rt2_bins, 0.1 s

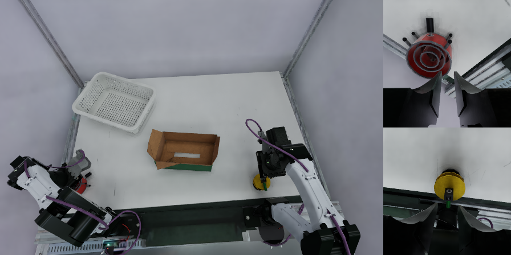R 142 -299 108, 17 1 -99, 7 -100 0, 38. L 149 470 99, 25 -20 -95, -75 -66 -6, 25. Camera -85 13 959, 48 -3 -88, -6 -100 0

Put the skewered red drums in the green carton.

0 128 128 128 128 128 128 148 128 128 128 128 129 128 183
